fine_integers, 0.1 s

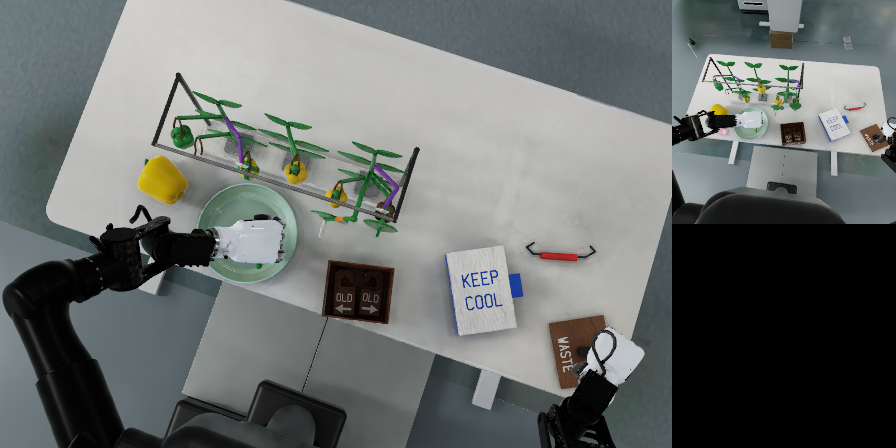R 402 -480 57, 7 16 -98, 90 -43 0, 71, tips -27 103 191, -28 191 205, -38 125 157, -59 130 148, -79 136 140. L 376 182 54, 7 4 -100, 26 -97 -2, 40, tips 9 110 197, 11 183 203, 23 127 151, 45 133 146, 66 138 140. Camera 279 -9 1560, 12 5 -99, 35 -94 0
40250,-48013,5698,-25654,-16221,-2287,7140,-2745,10281,19085,-2839,19114,20521,-3825,12484,15704,-5863,13028,14822,-7891,13621,13995,37648,18246,5370,-30851,-4004,-1225,3971,928,10990,19665,1106,18341,20291,2291,12722,15067,4460,13300,14559,6592,13773,14030

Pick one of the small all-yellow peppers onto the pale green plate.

40249,-48017,5691,-25662,-16202,-2278,7503,-2744,10306,19079,-2857,19045,20538,-3825,12484,15704,-5863,13028,14822,-7891,13621,13995,37646,18255,4468,-30857,-4014,-1209,2052,927,10970,19666,1103,18363,20290,2291,12722,15067,4460,13300,14559,6592,13773,14030
